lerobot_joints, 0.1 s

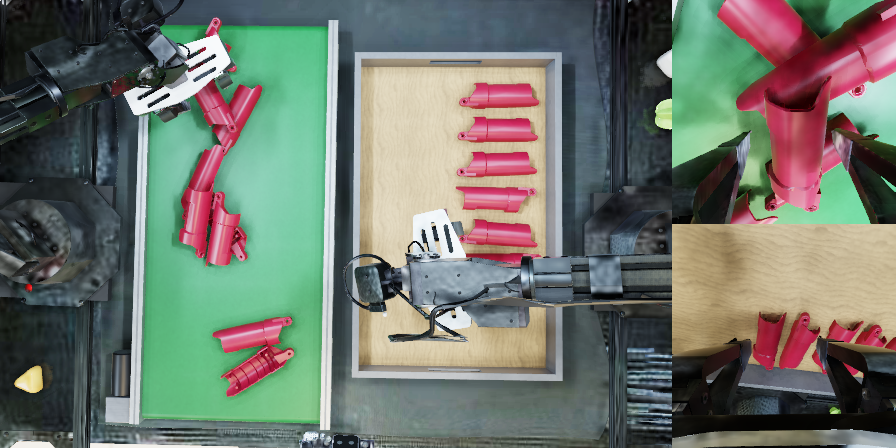R joints 4 10 14 -3 84 -7, -18 -153 105, 7 -31 -95, 98 22 0, 58. L joints 44 0 33 2 50 -77, 228 223 74, 11 -8 -99, 46 -88 12, 57. Camera 10 -1 885, 3 3 -100, 2 -100 -3
{"right_j1.pos": 3.9, "right_j2.pos": 9.5, "right_j3.pos": 13.5, "right_j4.pos": -2.5, "right_j5.pos": 84.1, "right_j6.pos": -7.2, "right_grip.pos": 89, "left_j1.pos": 43.7, "left_j2.pos": -0.5, "left_j3.pos": 32.9, "left_j4.pos": 2.0, "left_j5.pos": 49.6, "left_j6.pos": -77.0, "left_grip.pos": 87}

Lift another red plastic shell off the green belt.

{"right_j1.pos": 5.4, "right_j2.pos": 11.7, "right_j3.pos": 6.9, "right_j4.pos": -6.2, "right_j5.pos": 84.0, "right_j6.pos": -14.5, "right_grip.pos": 91, "left_j1.pos": 43.7, "left_j2.pos": -1.2, "left_j3.pos": 33.0, "left_j4.pos": 1.7, "left_j5.pos": 49.3, "left_j6.pos": -76.9, "left_grip.pos": 86}
